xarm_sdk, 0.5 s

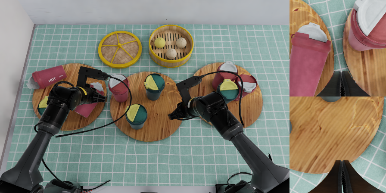R 292 -117 195, 33 21 -92, 47 -88 -4, 0. L 338 207 214, 46 -12 -88, -22 -98 2, 0. Camera 6 1 969, 39 2 -92, 2 -100 -1
right.set_servo_cartesian([291.8, -116.6, 194.9, -177.8, -23.2, 26.9])
right.set_gripper_position(0)
left.set_servo_cartesian([337.9, 206.6, 214.2, 178.5, -28.4, -11.9])
left.set_gripper_position(0)

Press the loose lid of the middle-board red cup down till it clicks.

right.set_servo_cartesian([283.2, -178.6, 206.6, -177.2, -28.5, 17.1])
left.set_servo_cartesian([380.4, 156.4, 211.0, 179.5, -23.2, -19.6])
